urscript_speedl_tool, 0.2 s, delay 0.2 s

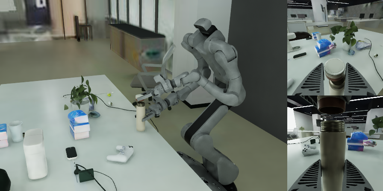R -25 826 1802, -77 20 -61, -62 0 78, 72. L -23 667 1798, -88 44 16, 17 0 99, 69. Camera 924, 0 34 94, 100 0 0

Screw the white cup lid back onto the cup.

speedl(in_tool([0.000, 0.000, 0.000, 0.00, 0.00, 0.00]), a=5) # right
rq_move(189) # right
speedl(in_tool([-0.013, 0.019, -0.005, 0.04, 0.00, -0.02]), a=5) # left
rq_move(195) # left
